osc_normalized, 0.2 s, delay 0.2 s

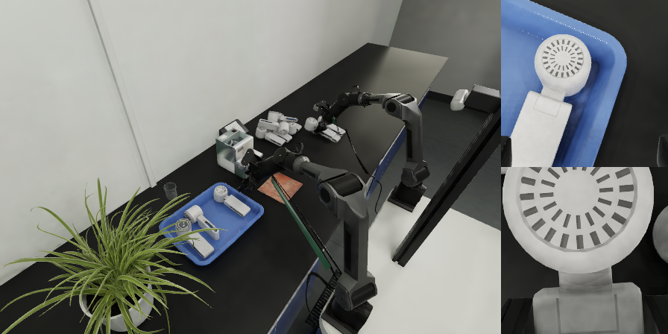R 478 -426 86, 49 0 -87, 1 -100 0, 44. L 496 154 134, 69 14 -71, 32 -94 13, 73. Camera 0 741 842, 48 -60 -64, -78 -62 0

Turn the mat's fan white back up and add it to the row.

[0.000, 0.000, 0.000, 0.000, 0.000, 0.000, 1.00, 0.016, 0.030, -0.012, -0.061, -0.005, 0.091, -0.50]
